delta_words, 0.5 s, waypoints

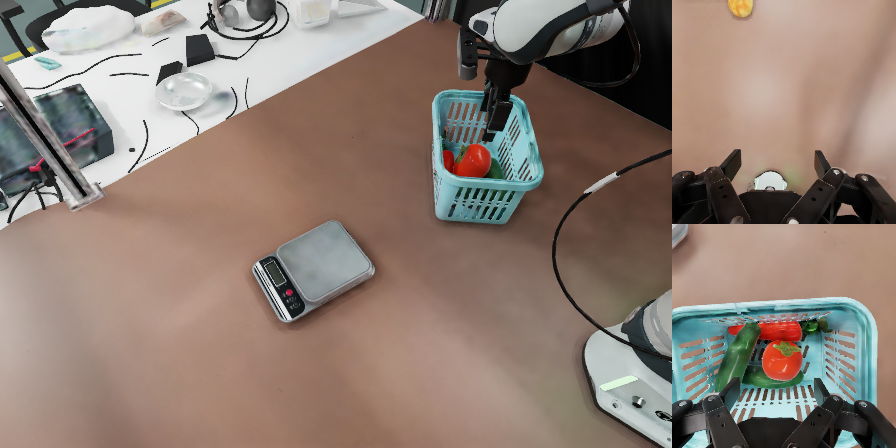R 304 577 678, -2 100 0, 16 0 99, 88. L -639 260 -98, 8 99 -6, 62 0 79, 88. Camera 739, 0 80 60, 100 0 0

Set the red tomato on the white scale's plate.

R right 1 down 125 away 4 tipright 1
